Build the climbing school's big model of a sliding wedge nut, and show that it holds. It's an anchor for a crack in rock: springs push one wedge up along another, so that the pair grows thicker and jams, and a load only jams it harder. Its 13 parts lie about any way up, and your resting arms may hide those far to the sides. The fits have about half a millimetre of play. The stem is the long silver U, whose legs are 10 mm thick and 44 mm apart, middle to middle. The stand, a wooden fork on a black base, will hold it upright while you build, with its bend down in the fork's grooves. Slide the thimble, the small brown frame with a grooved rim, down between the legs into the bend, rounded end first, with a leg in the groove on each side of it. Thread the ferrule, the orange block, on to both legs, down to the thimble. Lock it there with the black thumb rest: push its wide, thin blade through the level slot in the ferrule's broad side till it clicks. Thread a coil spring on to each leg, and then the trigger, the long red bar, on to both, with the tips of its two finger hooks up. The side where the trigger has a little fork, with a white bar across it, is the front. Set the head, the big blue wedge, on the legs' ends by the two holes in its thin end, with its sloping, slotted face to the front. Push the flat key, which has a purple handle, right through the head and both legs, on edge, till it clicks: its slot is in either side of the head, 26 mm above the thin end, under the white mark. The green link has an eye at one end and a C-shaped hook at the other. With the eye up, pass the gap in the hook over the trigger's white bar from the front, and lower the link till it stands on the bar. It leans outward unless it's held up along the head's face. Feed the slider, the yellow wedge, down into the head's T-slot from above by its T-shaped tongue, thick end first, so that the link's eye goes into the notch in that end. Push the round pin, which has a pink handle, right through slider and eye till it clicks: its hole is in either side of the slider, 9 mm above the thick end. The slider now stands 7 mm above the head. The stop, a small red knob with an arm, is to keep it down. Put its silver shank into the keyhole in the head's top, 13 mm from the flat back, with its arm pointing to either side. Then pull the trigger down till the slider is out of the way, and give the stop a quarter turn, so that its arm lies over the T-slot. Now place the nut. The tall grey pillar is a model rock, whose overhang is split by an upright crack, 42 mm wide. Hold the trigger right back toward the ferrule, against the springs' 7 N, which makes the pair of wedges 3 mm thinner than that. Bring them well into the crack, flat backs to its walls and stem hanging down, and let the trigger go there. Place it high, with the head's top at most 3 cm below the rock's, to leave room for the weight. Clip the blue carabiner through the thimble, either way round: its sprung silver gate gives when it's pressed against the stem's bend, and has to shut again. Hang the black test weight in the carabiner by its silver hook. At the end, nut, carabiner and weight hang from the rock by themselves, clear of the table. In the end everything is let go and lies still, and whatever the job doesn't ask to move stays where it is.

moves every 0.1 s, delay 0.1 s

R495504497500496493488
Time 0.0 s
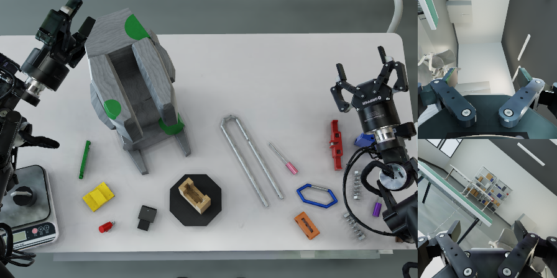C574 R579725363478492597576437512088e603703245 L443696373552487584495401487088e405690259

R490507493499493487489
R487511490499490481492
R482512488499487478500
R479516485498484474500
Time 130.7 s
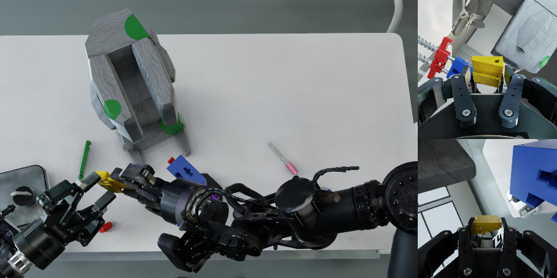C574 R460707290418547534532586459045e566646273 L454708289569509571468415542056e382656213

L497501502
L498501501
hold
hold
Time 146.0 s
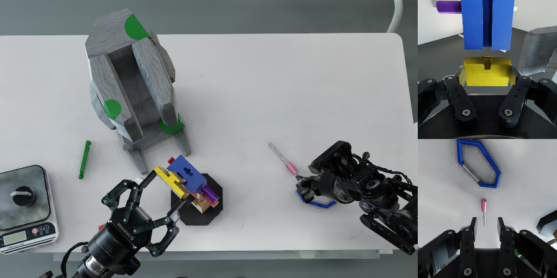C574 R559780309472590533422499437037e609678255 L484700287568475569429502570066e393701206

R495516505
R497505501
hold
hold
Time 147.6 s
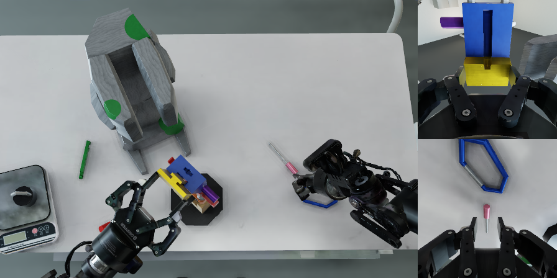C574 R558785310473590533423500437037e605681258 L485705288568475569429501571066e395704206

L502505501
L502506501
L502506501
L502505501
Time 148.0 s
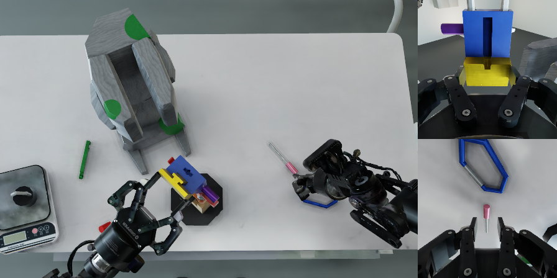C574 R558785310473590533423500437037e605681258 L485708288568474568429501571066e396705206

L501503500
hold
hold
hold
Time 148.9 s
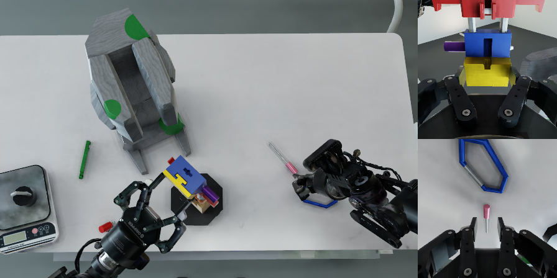C574 R558785310473590533423500437037e605681258 L487715289568473568430501571066e400710207

L503512503
L502507502500500499514
L501503501500500499512
L501501500500500500510
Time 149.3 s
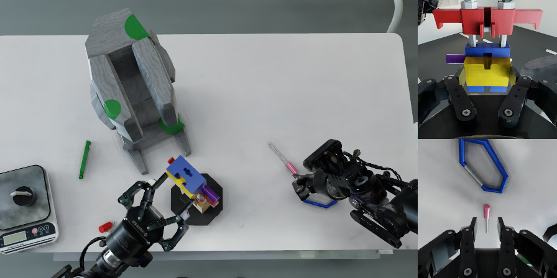C574 R558785310473590533423500437037e605681258 L487718290568472568430501571075e402712208

hold
hold
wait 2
L491504492
L482507483
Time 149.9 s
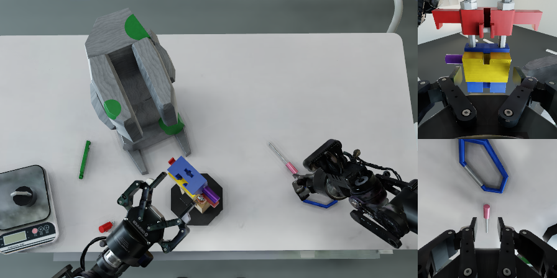C574 R558785310473590533423500437037e605681258 L487718289568471568430501571076e401711208

L477517483501501507500
L476523488502502514500
L476526498505503524500
L477528504507505531500e483478501
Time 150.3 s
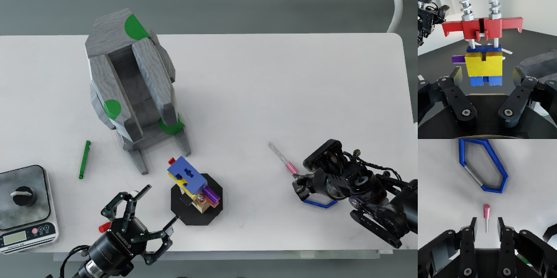C574 R558785310473590533423500437037e605681258 L478726284574482565433485573076e396705206

L476526509510506533460e484479504
L476524509511506532460
L476521510513507531465
L476518511514508531484
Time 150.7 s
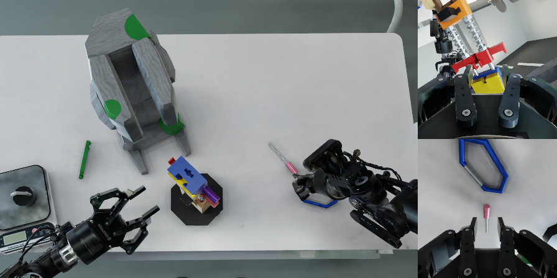C574 R558785310473590533423500437037e605681258 L469736287582508556456447572036e390697208

L475517512514508531494
L475516513515508530500
L475516513515509529500
L475516513515510529500
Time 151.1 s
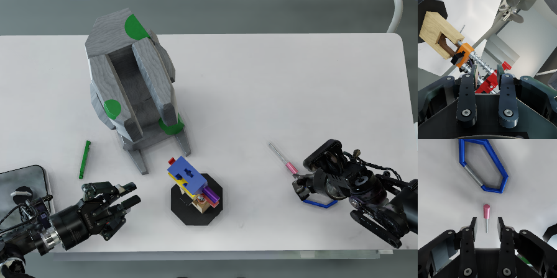C574 R558785310473590533423500437037e605681258 L460744292580532550493421561031e386691212

L474517513515511529500
L473518513515511529500
L472519513514511529500
L473520513513512529500
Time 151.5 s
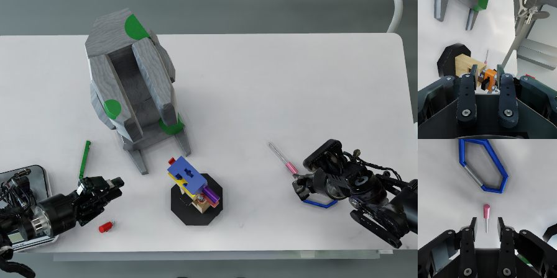C574 R558785310473590533423500437037e605681258 L450753296570554547537416540031e385689215

L472523513512512530500
L471525513511512529500
L470526513511513529500
L470527514510513529500
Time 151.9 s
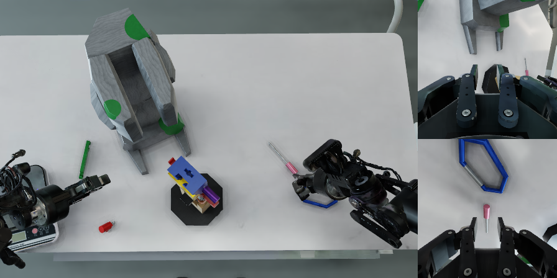C574 R558785310473590533423500437037e605681258 L437764301551572546575436516031e385689220

L472526515509512529500
L473525516509511529500
L476522516509510526500
L478520515508509524500
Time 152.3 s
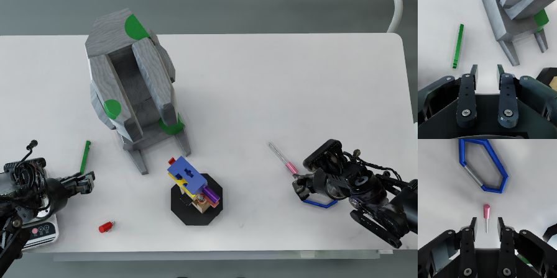C574 R558785310473590533423500437037e605681258 L425774307526582550596472495031e387692224

L480518514507507521500
L483516513507505519500
L491519514504503512500
L500522515501501504500
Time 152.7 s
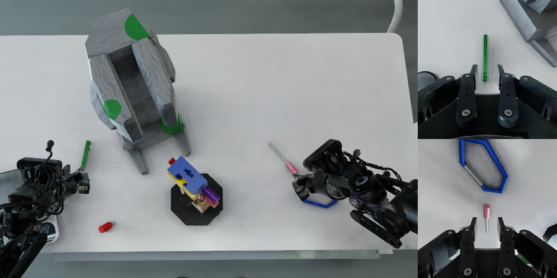C574 R558785310473590533423500437037e605681258 L418782312508582556599500486031e390696228

L502513512
L502503505
hold
hold
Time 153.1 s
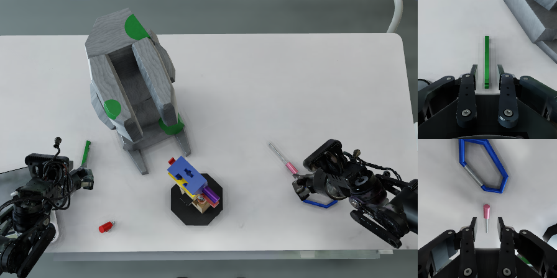C574 R558785310473590533423500437037e605681258 L418786315508582556599500486031e393700231

hold
L500505505
L501511510
L502515512501500500500
L503515513
L502514511
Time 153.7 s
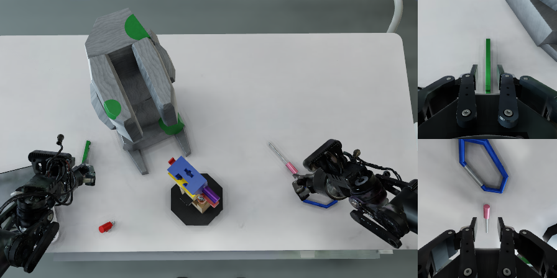C574 R558785310473590533423500437037e605681258 L419791319508582557599500486031e396703234

L503512510
L502509507
L502507505
L501504504500500500470
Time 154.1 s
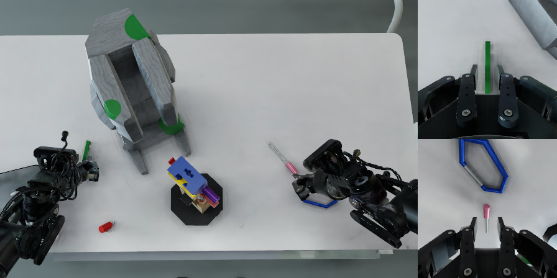C574 R558785310473590533423500437037e605681258 L419795322508582557599500486031e399705237

L501502502500500500470
L500501501500500500481
L500501500500500500494
L500501500500500500494
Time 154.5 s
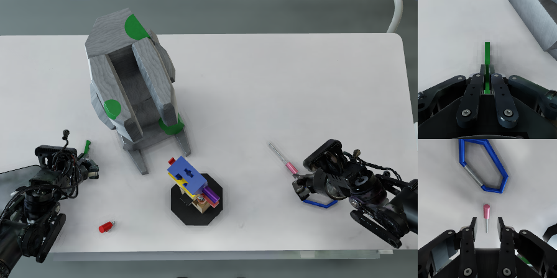C574 R558785310473590533423500437037e605681258 L419795322508582557599500486008e399705237

L500501500500500500494
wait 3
L500488499
L500475499
L505473489499503499494
L510479477498507498494
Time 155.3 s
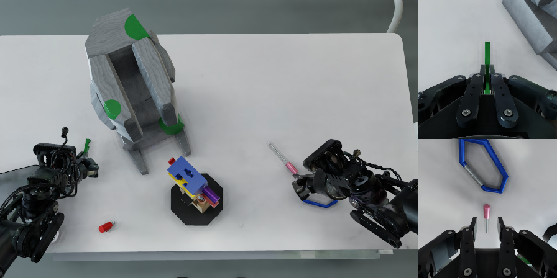C574 R558785310473590533423500437037e605681258 L421788321510582557599499484008e396702235

L509488476498506498494
L507491475499506499494
L509493469500507500494
L509495466500507501494
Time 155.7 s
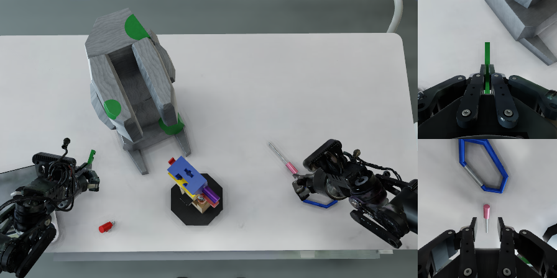C574 R558785310473590533423500437037e605681258 L426783308518582554596497473008e391697229

L508500466501505502494
L508503469502503502494
L508505472501502502494
L505508480
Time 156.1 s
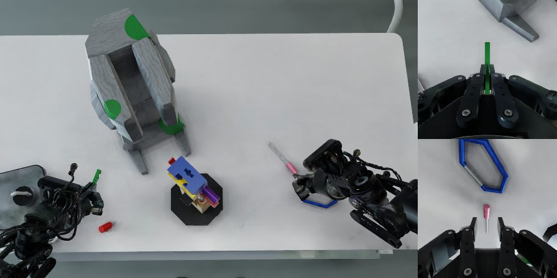C574 R558785310473590533423500437037e605681258 L429784298518582555595500469008e388695223

L504510486
L503510490
L503508492
L501507496
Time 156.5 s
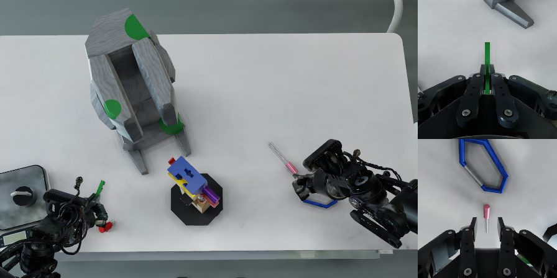C574 R558785310473590533423500437037e605681258 L431788294518582555595501468008e389696221

L500507499
L500507500
L500507500
L500507501
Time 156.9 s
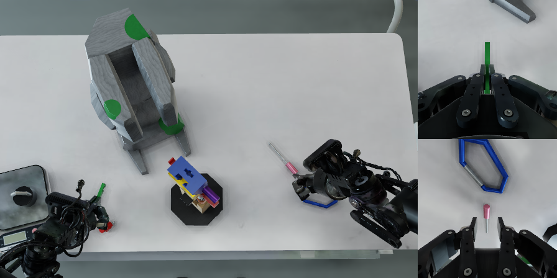C574 R558785310473590533423500437037e605681258 L430791293518582555595501468008e390698221

L500505501
L501501501
hold
hold
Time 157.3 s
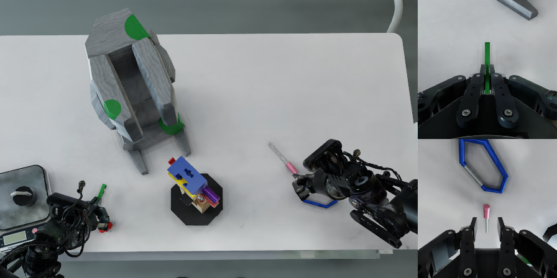C574 R558785310473590533423500437037e605681258 L431792294518582555595500468008e390699221

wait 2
L501501501
L500502501
L500504501
L500504500
L500504500
L500504500500499499494
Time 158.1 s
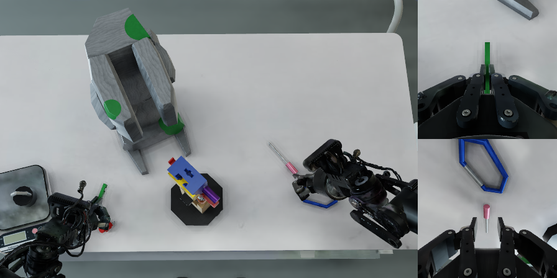C574 R558785310473590533423500437037e605681258 L431794294518582555595500468008e391700221

L500505500
L500505500
L500503499
hold
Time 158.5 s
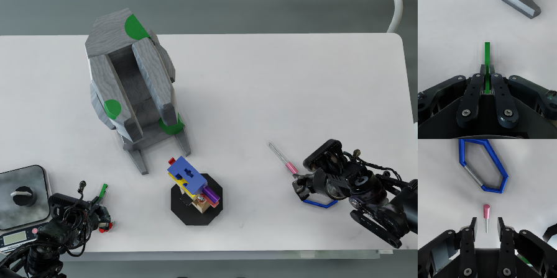C574 R558785310473590533423500437037e605681258 L431795294518582555595500469007e392701221

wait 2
L500501500500500500516
L500501500500500500516
L500500500500500500513
hold
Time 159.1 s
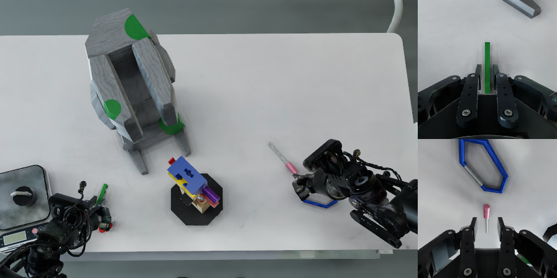C574 R558785310473590533423500437037e605681258 L431795294518582555595500469022e391700221

hold
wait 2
L497489492
L495477484
L495472485492501501500
